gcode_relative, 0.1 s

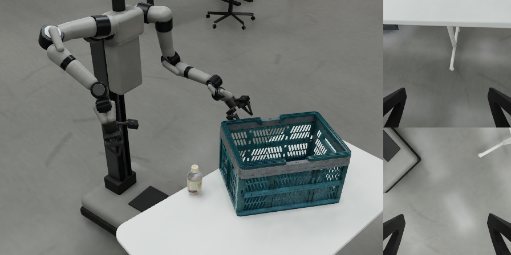R 376 -414 194, 11 11 -99, 76 -64 1, 89. L 589 269 59, 73 11 -67, -3 -98 -19, 89. Base. Camera 1460 -1354 1250, -49 66 -56, 80 60 0

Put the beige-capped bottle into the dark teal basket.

M100 (base) 4.9 0.5 0.3
